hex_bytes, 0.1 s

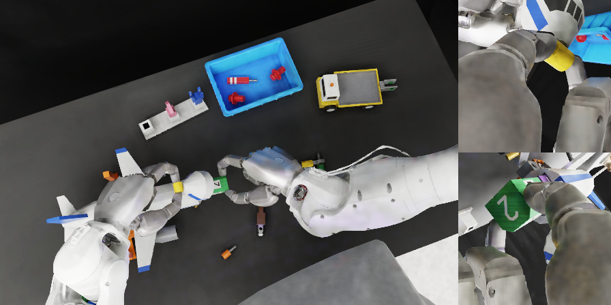R -4 907 122, -68 71 -19, 25 -1 -97, 29, tips -42 -81 195, -39 -118 196, -19 -80 96, 0 -82 92, 20 -87 81. L -96 815 100, 61 77 19, -29 0 96, 15, tips -39 89 192, -39 113 195, -17 78 100, 1 80 93, 21 83 84. Camera 998, 0 98 20, 100 0 0

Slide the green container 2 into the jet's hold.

7E37F5824800800800FFF800800800800800800800800800800800800800800800800800800800800800E5F800800800800800800800800800800800800800800800
